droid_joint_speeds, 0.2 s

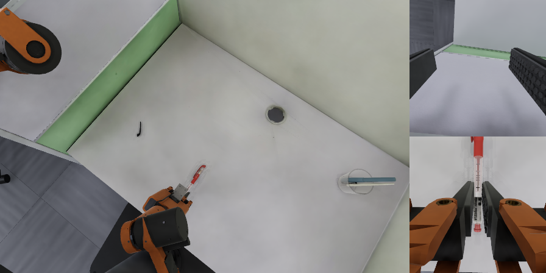R joints 110 -107 -135 -85 -12 100 51, 283 4 39, 31 -3 -95, -11 -99 0, 8. L joints -152 -108 63 -117 84 146 -10, 338 478 400, -1 2 -100, 100 1 -1, 72. Camera 278 -67 807, 23 13 -96, 48 -88 0

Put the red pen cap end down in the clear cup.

[0.40, 0.10, 0.13, -0.40, 0.14, 0.78, -0.84, 1.00, 0.00, 0.00, 0.00, 0.00, 0.00, 0.00, 0.00, 0.01]
